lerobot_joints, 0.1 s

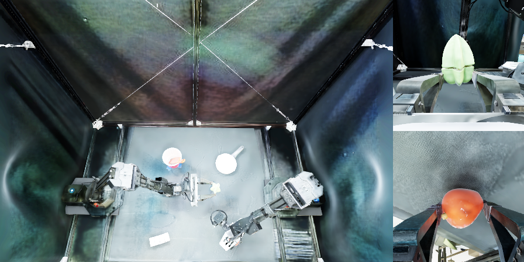R joints 29 10 29 10 53 70, -201 -197 31, -11 -11 -99, 70 -72 1, 53. L joints 2 32 30 1 -73 0, 12 -93 142, 1 -98 18, -100 -1 0, 41. Camera -226 7 1235, 45 -1 -89, 0 -100 2
{"right_j1.pos": 28.9, "right_j2.pos": 9.8, "right_j3.pos": 28.6, "right_j4.pos": 10.3, "right_j5.pos": 53.3, "right_j6.pos": 69.8, "right_grip.pos": 83, "left_j1.pos": 1.8, "left_j2.pos": 32.1, "left_j3.pos": 30.5, "left_j4.pos": 0.8, "left_j5.pos": -73.2, "left_j6.pos": 0.3, "left_grip.pos": 64}

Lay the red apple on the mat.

{"right_j1.pos": 29.0, "right_j2.pos": 9.8, "right_j3.pos": 28.4, "right_j4.pos": 10.4, "right_j5.pos": 53.2, "right_j6.pos": 69.6, "right_grip.pos": 19, "left_j1.pos": 1.8, "left_j2.pos": 32.1, "left_j3.pos": 30.5, "left_j4.pos": 0.8, "left_j5.pos": -73.2, "left_j6.pos": 0.3, "left_grip.pos": 0}
